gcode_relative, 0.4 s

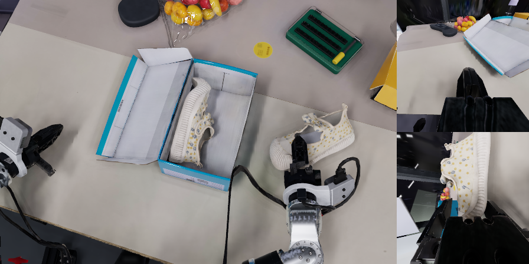R 437 -101 52, 89 25 -37, -28 -35 -90, 57. L 287 355 68, 91 -24 -34, -25 -97 1, 0. Camera 84 -36 883, 35 15 -93, 40 -92 0

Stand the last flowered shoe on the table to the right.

T1 G91 G1 X-22.0 Y-30.4 Z14.5 A-4.9 B2.3 C-0.1 S57.4
